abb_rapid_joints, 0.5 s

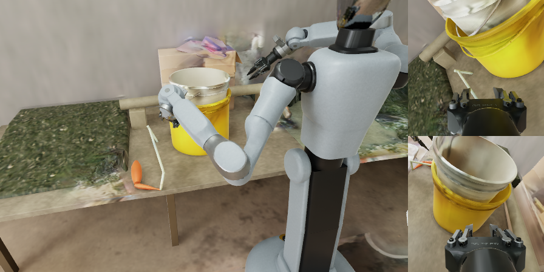R joints 40 65 -79 87 65 -20 -30, 558 123 335, 23 70 -68, 94 2 33, 36. L joints 118 -52 -99 -113 -2 24 62, 322 596 222, 72 4 -70, -41 -79 -46, 52. Camera -786 654 809, 84 -17 -51, -21 -98 -1
T_ROB_R: MoveAbsJ [40.2,65.2,-79.3,86.7,65.5,-19.8,-30.1], vmax, fine, tool0;
T_ROB_R: g_MoveTo 36.0;
T_ROB_L: MoveAbsJ [117.6,-52.3,-98.8,-113.5,-1.5,24.4,61.7], vmax, fine, tool0;
T_ROB_L: g_MoveTo 51.5;

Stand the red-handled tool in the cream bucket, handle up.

T_ROB_R: g_MoveTo 36.1;
T_ROB_L: MoveAbsJ [118.9,-57.5,-99.5,-116.6,-0.5,27.7,60.2], vmax, fine, tool0;
T_ROB_L: g_MoveTo 52.3;
